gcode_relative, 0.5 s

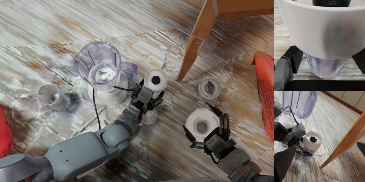R 253 -157 292, 83 47 -31, 56 -71 42, 101. L 405 -67 78, 68 -54 -49, -62 -78 1, 70. Camera 140 31 1333, 19 -2 -98, -10 -99 0

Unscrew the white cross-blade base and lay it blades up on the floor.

T1 G91 G1 X-28.3 Y30.7 Z48.5 A-6.3 B-11.4 C15.9 S101.4
T2 G91 G1 X-52.1 Y0.7 Z51.0 A-0.2 B-0.3 C-14.4 S29.1
